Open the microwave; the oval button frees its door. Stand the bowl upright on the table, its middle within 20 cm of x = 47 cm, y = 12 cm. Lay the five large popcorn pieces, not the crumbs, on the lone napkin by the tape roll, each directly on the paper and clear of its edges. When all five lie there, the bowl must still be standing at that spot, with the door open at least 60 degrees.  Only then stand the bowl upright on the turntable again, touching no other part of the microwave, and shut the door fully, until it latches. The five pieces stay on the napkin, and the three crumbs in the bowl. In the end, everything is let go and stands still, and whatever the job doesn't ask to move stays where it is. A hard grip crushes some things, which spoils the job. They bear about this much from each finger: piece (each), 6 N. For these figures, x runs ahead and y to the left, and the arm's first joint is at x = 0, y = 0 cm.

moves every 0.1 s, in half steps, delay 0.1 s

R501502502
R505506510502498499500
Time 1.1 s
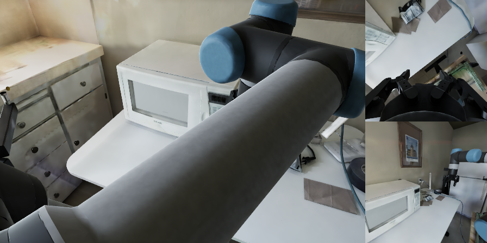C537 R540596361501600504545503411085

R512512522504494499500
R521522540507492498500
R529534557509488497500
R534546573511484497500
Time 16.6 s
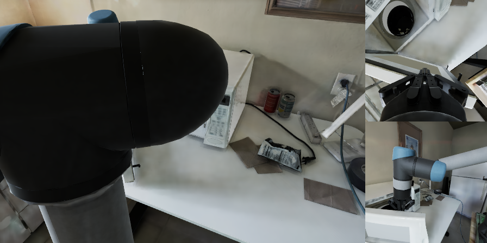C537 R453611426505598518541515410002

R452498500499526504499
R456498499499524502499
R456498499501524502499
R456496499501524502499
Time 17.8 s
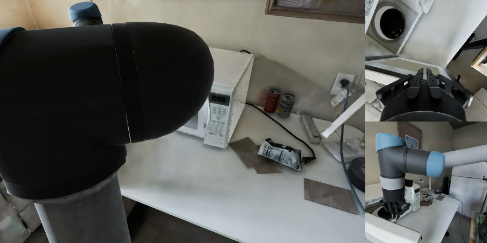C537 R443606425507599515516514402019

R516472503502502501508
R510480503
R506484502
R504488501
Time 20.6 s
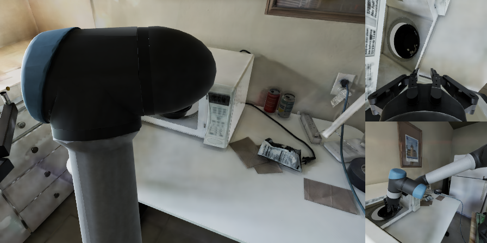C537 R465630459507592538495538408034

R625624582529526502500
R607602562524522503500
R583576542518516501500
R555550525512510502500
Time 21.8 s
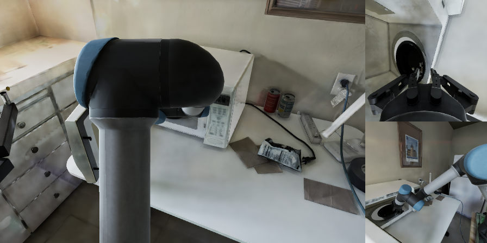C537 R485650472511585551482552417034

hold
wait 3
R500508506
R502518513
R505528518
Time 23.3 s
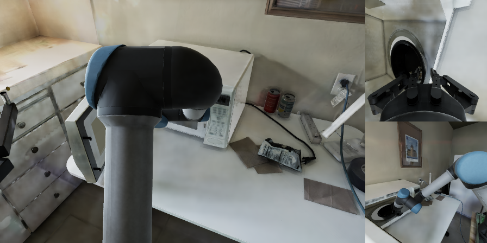C537 R487659477512585551481552417034

R499502504500500500466
R499500502500500500466
hold
R500500500500500500477
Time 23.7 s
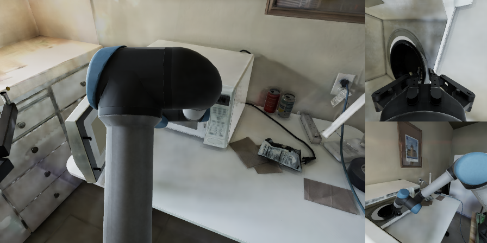C537 R487659478512585551481552417017

R500500500500500500491
R500500500500500500491
R500500500500500500491
hold
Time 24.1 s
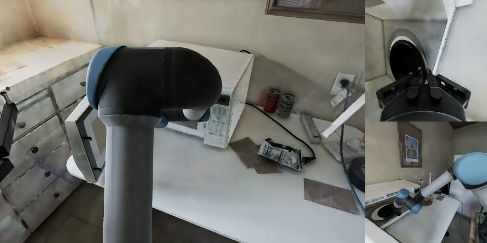C537 R487659478512585551481552417010

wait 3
R496464484
R494428471
R494430471
R494440477
R496460484
R497474491
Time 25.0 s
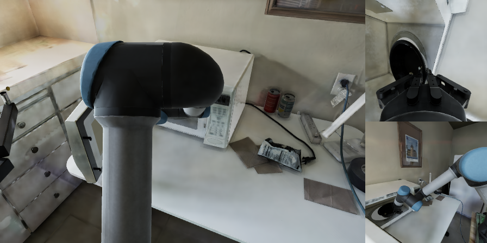C537 R487653475512586550481552417010

R497482495
R497486497
R497490497
R499494498
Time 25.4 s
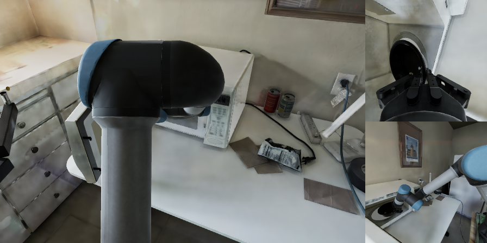C537 R487651474512586550481552417010

hold
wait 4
R500500494
R497498468500498500491
R496494432500496500491
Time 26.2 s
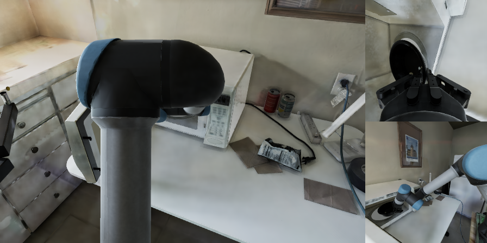C537 R486650474512585551481552417010

R493488387502492501491
R490486342502490501491
R487486304502488501491
R487490274502488501491
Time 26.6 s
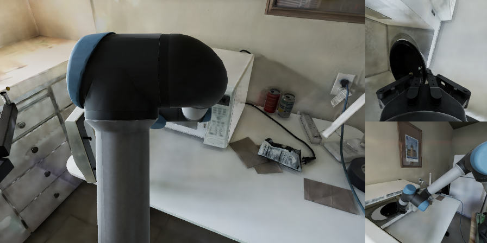C537 R485649462510585551483552417010

R486494259502488501491
R486500257502488501491
R487504270502488501491
R490508300502490501491
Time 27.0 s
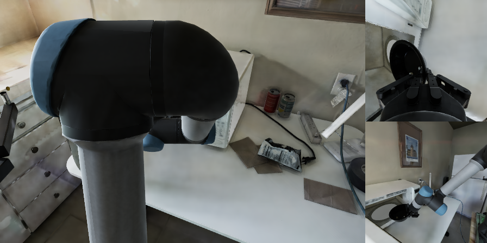C537 R484648434508585553488553416010

R492508347500492500491
R495506400
R499504441
R501502471
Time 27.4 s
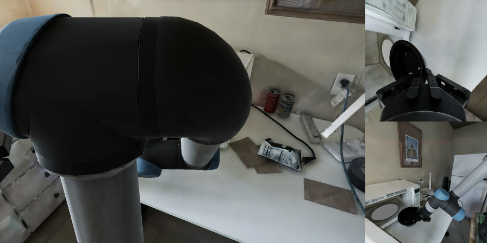C537 R482649415506584553490553416010

R502502486
R502502494
hold
hold
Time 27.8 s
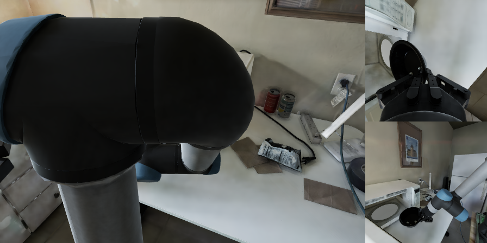C537 R482649411506585553491553416010

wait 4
R499500502496500507491
R498500501491500514491
R498500501487500521491
R498498499484500526491
R496498499480500538491
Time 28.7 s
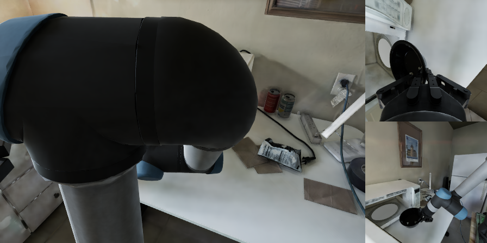C537 R482649411501586550489550414010

R496498499478500545491
R496496501475500553491
R496496501472500556491
R498494501487500529491
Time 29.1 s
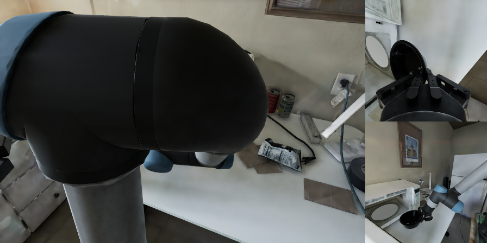C537 R482650411486590542481539410010

R499494502499500502491
R503494503514500475491
R503496503522500456491
R503498503527500447491
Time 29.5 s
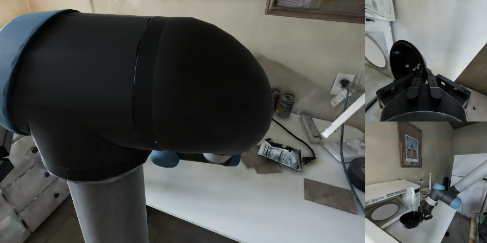C537 R482649411481590540479536409010

R503500503528500442491
R502500501520502454491
R500500500514502469491
R499502498508502481491
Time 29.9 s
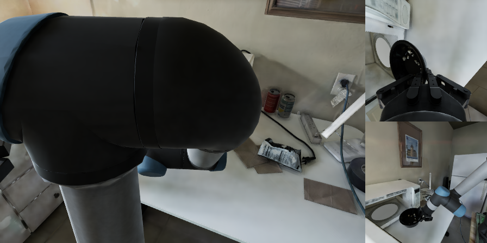C537 R483649412500587550489549414010

R497504497503500490491
R497506497
R497506497
R499506498
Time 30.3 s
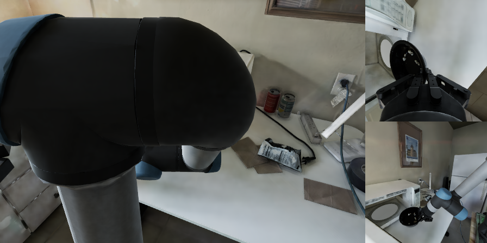C537 R483648412505585552491552415010

R499504498
hold
hold
hold
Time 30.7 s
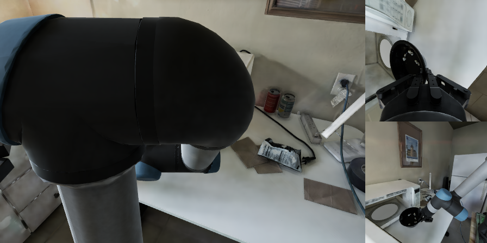C537 R482649411506585552492552415010

hold
R527514494499510502491
R597546471499536502491
R686586431499572502491
R761616379500606500491
R724596389500592500491
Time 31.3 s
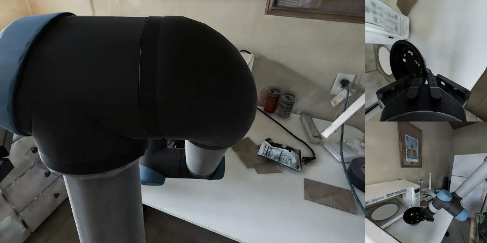C537 R488652409509586551485551416010

R734594350502604499491
R666564381502576499491
R659556363502580499491
R628542376502568499491
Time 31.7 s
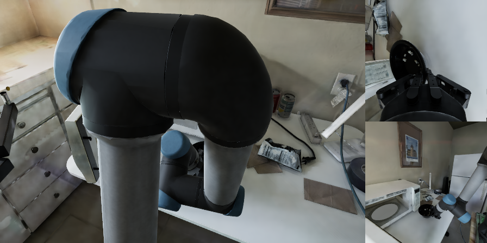C537 R519666393531586542449552431010

R593528407502550499491
R559516438502534499491
R533508466501518498491
R518502482501510498491
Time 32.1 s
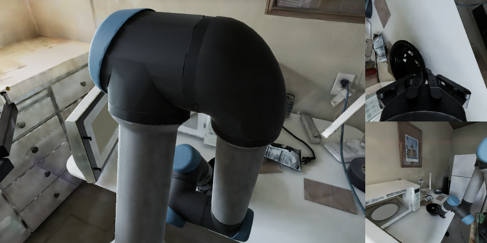C537 R532670381540585534435552444010

R511500493
R507500496
R504500499
hold
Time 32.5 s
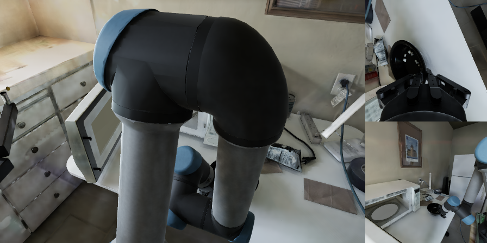C537 R533670379541585533434553446010

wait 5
R498502501
R499504502
R499506502
R499508502
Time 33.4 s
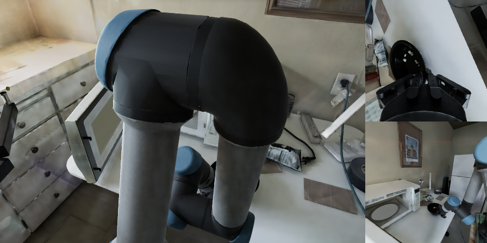C537 R533671379541585533434553447010

R499508502
R498506501
R498504501
hold
